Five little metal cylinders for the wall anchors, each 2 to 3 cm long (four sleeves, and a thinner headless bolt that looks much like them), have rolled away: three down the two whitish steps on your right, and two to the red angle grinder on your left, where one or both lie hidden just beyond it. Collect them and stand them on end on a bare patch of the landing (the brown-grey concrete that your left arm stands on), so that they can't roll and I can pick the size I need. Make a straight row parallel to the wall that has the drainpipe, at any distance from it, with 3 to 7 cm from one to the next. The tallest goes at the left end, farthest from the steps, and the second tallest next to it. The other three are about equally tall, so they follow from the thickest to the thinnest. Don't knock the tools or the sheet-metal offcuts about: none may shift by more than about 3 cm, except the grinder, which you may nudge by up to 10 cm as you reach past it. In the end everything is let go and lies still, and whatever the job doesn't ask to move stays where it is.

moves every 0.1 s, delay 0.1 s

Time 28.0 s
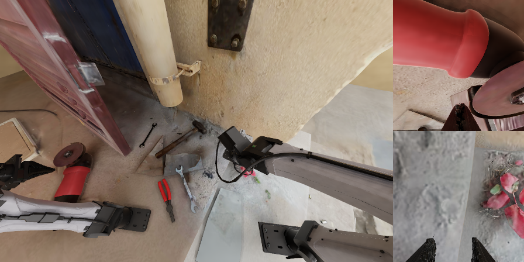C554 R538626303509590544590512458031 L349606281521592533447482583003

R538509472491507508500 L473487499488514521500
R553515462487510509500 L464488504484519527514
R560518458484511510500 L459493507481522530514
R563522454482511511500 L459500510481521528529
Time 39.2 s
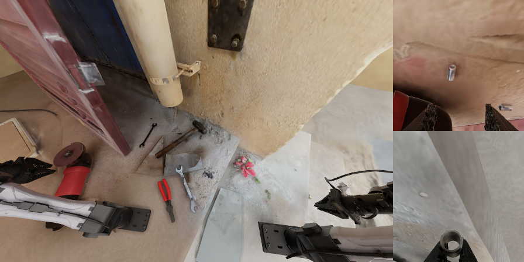C554 R625656254459591499560526424013 L321625289518592534423491563040

R443464557531480481500 L503501504505495495500
R441469559535480483500 L502498503505496496500
R439472561537480485500 L502498503505497496500
R435474563538479490500 L503498502504497496500
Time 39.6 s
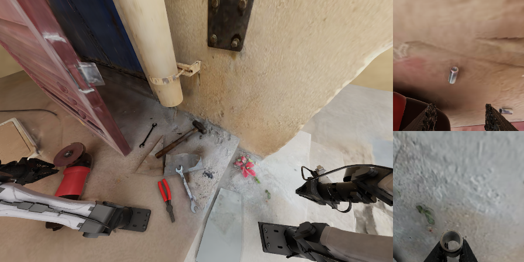C554 R603646267474596512582529451013 L322627289519592536421492560040

R432473564538478494500 L503498502504497496500
R429470564538478498500 L503498501504497496500
R426467564537478501500 L503498502504498496500
R424460565537479504500 L504498501504498496500
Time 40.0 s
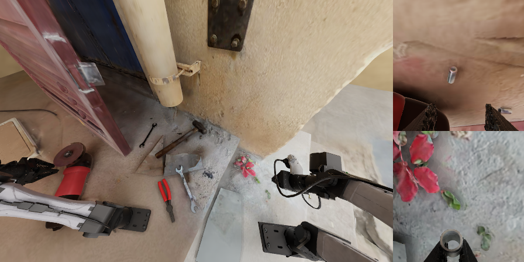C554 R579641280474592530594531487013 L321627289518591536420492560040

R422455566537480506500 L504498501504498496500
R423448567538482507500 L504498501504498496500
R424443569539483507500 L504498501504498496500
R426439574540486505500 L504498501504498496500
